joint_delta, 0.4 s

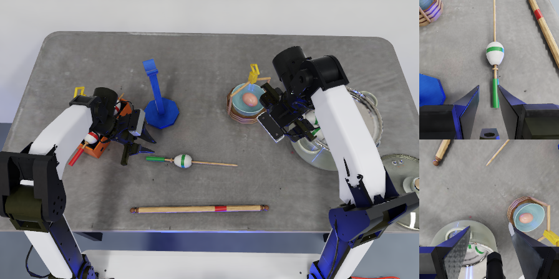R joints 20 108 121 -91 1 -108, 361 -183 222, 15 4 -99, 79 59 14, 57. L joints -5 111 82 -56 40 90, 362 159 74, -2 -64 -77, -99 9 -6, 27. Camera -6 -1 852, 45 -1 -89, 1 -100 2

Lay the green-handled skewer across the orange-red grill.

R500500500500500500501 L491520489494501501501
